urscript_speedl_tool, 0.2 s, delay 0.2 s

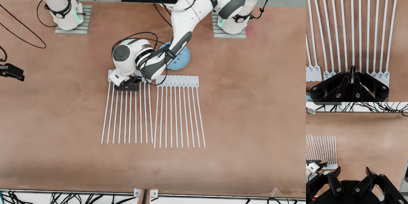R -497 614 289, 0 100 9, -100 -1 5, 89. L -111 988 435, 0 100 5, -100 0 2, 6. Camera 1022, 1 95 31, 100 -1 0

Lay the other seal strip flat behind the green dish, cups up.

speedl(in_tool([0.000, 0.000, 0.000, 0.00, 0.00, 0.00]), a=5) # right
rq_move(0) # right
speedl(in_tool([-0.024, -0.001, 0.027, 0.01, -0.01, 0.00]), a=5) # left
rq_move(255) # left
